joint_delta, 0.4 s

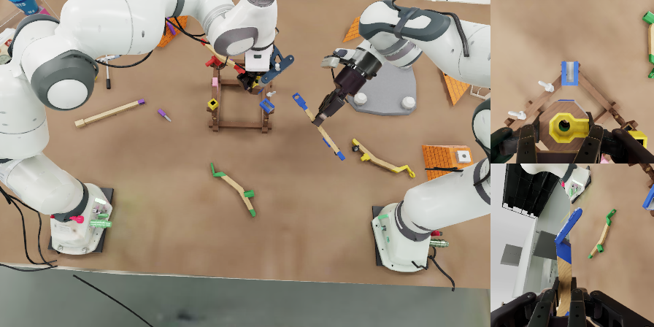R joints 16 -3 5 -138 51 90 -74, 233 -205 268, -69 57 -45, 56 3 -83, 17. L joints -35 26 -23 -95 11 119 72, 383 -22 215, -2 -2 -100, -73 68 0, 57. Camera -262 -6 1205, 35 0 -94, 5 -100 2

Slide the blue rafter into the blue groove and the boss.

R504733515644525422296483 L499500501500499501501460
